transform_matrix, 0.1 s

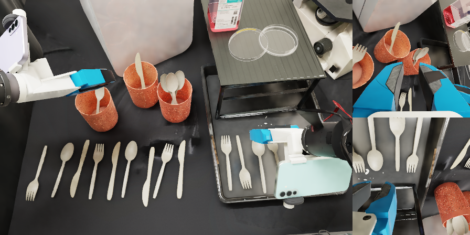R 267 -215 90, 43 22 -88, -4 97 22, 22. L 363 132 225, 50 -59 -64, -13 -78 61, 23. Camera 3 -7 715, 46 -1 -89, -7 -100 -3
right matrix: -0.901 -0.044 0.431 0.267 0.056 0.975 0.216 -0.215 -0.430 0.219 -0.876 0.090; gripper: 0.022
left matrix: 0.856 -0.132 0.499 0.363 0.221 -0.780 -0.586 0.132 0.467 0.612 -0.639 0.225; gripper: 0.023

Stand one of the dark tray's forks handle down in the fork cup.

right matrix: -0.974 -0.028 0.225 0.225 0.005 0.989 0.145 -0.267 -0.226 0.142 -0.964 0.062; gripper: 0.021
left matrix: 0.856 -0.133 0.499 0.363 0.220 -0.780 -0.585 0.131 0.468 0.611 -0.639 0.225
